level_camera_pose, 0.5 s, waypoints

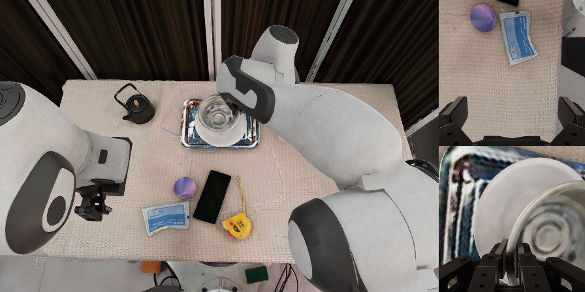R 58 799 445, -25 97 -5, -95 -26 -15, 7. L -223 570 140, 1 100 -1, -4 -1 -100, 85. Camera 881, 0 93 37, 100 0 0
R515700361475597495405474485007 L444643285501600499496499400085

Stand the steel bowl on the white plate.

R516707361475597495405474485000
